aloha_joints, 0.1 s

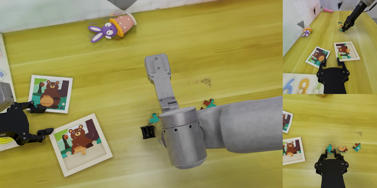R joints 70 24 -108 -97 128 2 -63, 417 -42 20, 42 3 -91, 8 -100 0, 27. L joints -38 37 49 -44 -24 -16 -68, 475 203 20, 17 -81 -57, -98 -20 -1, 46. Camera 120 54 886, 40 -8 -91, -19 -98 0
[-0.665, 0.652, 0.859, -0.769, -0.427, -0.272, -1.179, 0.66, 1.216, 0.422, -1.882, -1.696, 2.238, 0.041, -1.108, 0.39]

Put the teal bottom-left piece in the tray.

[-0.665, 0.652, 0.859, -0.769, -0.427, -0.272, -1.179, 0.64, 1.231, 0.428, -1.872, -1.715, 2.250, 0.049, -1.119, 0.31]
